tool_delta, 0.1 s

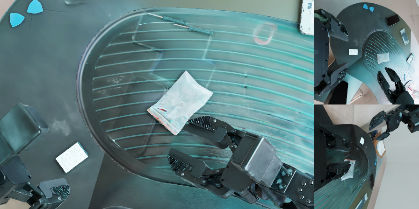R 28 772 138, -73 53 44, 52 0 85, 36. L -190 756 107, 33 91 26, 62 0 -79, 82. Camera 838, -2 97 26, 100 2 0

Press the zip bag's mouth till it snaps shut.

R497498469500500500540 L500500500500500500500
